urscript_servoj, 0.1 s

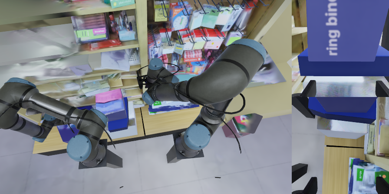R joints -48 -98 -134 -32 98 304, 377 -78 857, -2 18 -98, 99 14 0, 87. L joints -23 -160 -104 -86 61 175, 329 393 625, 9 -99 -12, -100 -9 0, 88. Camera -154 -39 1804, 47 -2 -88, -9 -100 -2
servoj([-0.8366, -1.7190, -2.3471, -0.5669, 1.7083, 5.3044]) # right
rq_move(1) # right
servoj([-0.4060, -2.7953, -1.8165, -1.5016, 1.0677, 3.0620]) # left
rq_move(0) # left

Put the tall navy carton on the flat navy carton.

halt
